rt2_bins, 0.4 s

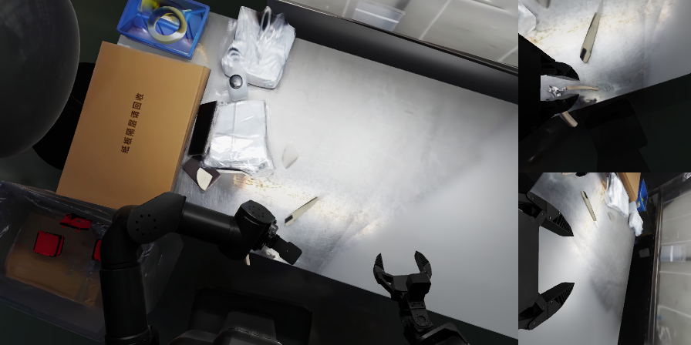R 358 -356 129, 78 20 -60, 25 -97 0, 94. L 325 2 23, -6 -13 -99, -91 42 0, 32. Camera 315 15 1502, 13 3 -99, 19 -98 -1

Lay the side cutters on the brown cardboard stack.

0 128 128 128 128 128 128 0 127 128 121 128 128 128 170
